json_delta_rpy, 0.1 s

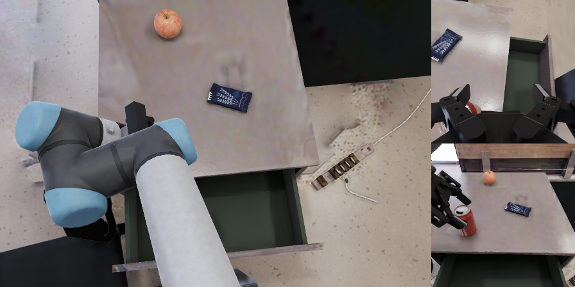R 371 86 176, -2 -59 -81, -100 -5 6, 85. Camera 154 18 889, 30 -5 -95, -16 -99 0

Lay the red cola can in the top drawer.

{"arm": {"position": {"x": 9.6, "y": 19.2, "z": -6.0}, "rotation": {"roll": -4.3, "pitch": -1.7, "yaw": 2.3}}}
